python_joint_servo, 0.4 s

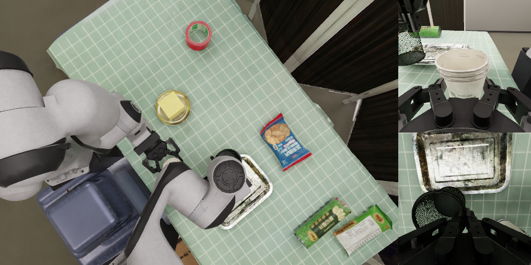R joints 16 -2 5 -147 0 144 62, 421 -94 136, 0 -1 -100, -100 -6 0, 5. L joints -24 19 12 -162 -110 106 134, 288 -5 57, 14 -93 -34, -99 -15 0, 62. Camera 391 -19 1036, 5 7 -100, 84 -54 0
right.servo_j([0.281, -0.040, 0.080, -2.558, -0.006, 2.518, 1.084])
right.gripper.move(0.005)
left.servo_j([-0.412, 0.325, 0.213, -2.824, -1.927, 1.858, 2.333])
left.gripper.move(0.062)

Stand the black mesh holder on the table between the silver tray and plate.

right.servo_j([0.334, 0.048, 0.137, -2.437, -0.018, 2.484, 1.205])
right.gripper.move(0.000)
left.gripper.move(0.061)
